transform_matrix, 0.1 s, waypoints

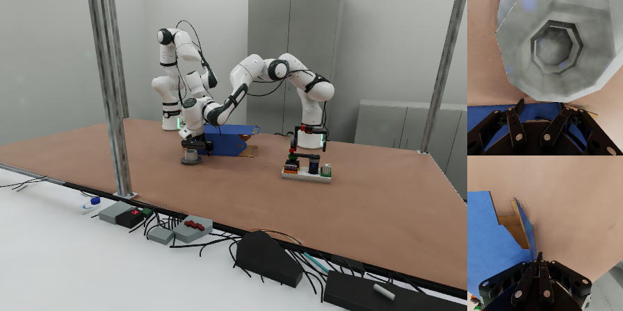R 185 -64 108, -6 34 -94, -97 -25 -2, 0. L 442 21 6, -45 -12 -88, 24 -97 1, 81. Camera 1665 804 487, -85 -41 -32, -43 90 0
right matrix: 0.239 -0.969 -0.065 0.185 -0.906 -0.247 0.344 -0.064 -0.349 -0.024 -0.937 0.108; gripper: 0.000
left matrix: 0.859 0.242 -0.451 0.442 0.209 -0.970 -0.122 0.021 -0.467 0.010 -0.884 0.006; gripper: 0.081

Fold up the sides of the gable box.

right matrix: 0.227 -0.971 -0.076 0.189 -0.912 -0.239 0.334 -0.071 -0.343 -0.006 -0.939 0.117
left matrix: 0.858 0.235 -0.457 0.439 0.206 -0.972 -0.112 0.022 -0.470 0.002 -0.882 0.007; gripper: 0.080
